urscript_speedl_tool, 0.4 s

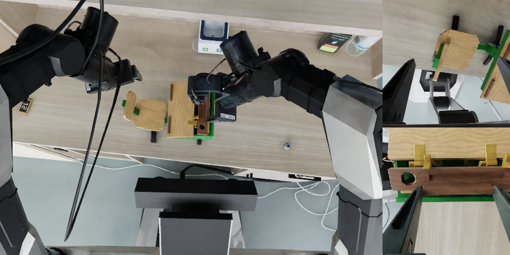R 44 631 208, -48 88 3, 5 -1 100, 71. L -167 606 254, 16 97 20, 96 -20 19, 85. Camera 830, 0 97 23, 100 0 0

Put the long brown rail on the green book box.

speedl(in_tool([-0.006, -0.003, 0.009, 0.00, 0.00, 0.00]), a=5) # right
rq_move(181) # right
speedl(in_tool([0.000, 0.000, 0.000, 0.00, 0.00, 0.00]), a=5) # left
rq_move(49) # left
